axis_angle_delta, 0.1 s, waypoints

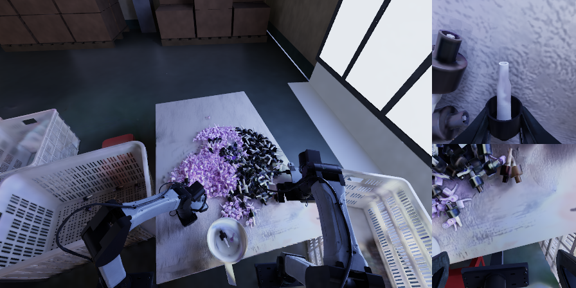R 218 -356 212, 16 -1 -99, -9 -100 0, 98. L 225 73 27, -2 2 -100, -87 -50 1, 28. Camera -53 -54 856, 67 -3 -75, -6 -100 -2

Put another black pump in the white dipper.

right position: -0.1 0.0 0.0; rotation: -0.88 0.19 -0.43 0.4; gripper: 9.8
left position: -0.3 -0.7 5.6; rotation: -0.64 -0.76 0.12 0.4; gripper: 0.0
